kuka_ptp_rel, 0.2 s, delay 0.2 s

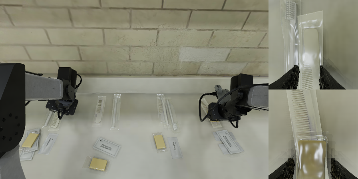R joints -18 105 60 -20 -5 -13, 394 -342 22, 43 -6 -90, -7 -100 3, 47. L joints 2 112 66 -17 -27 14, 431 323 26, 38 46 -80, 1 -87 -49, 27. Camera 3 33 548, 73 -4 -69, -3 -100 3

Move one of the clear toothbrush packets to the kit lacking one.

R: PTP_REL {A1 1.70, A2 -3.52, A3 4.48, A4 -7.74, A5 0.98, A6 1.43}
R: GRIP(47.4)
L: PTP_REL {A1 1.07, A2 -6.86, A3 -1.32, A4 -6.04, A5 2.49, A6 -0.55}
L: GRIP(27.5)
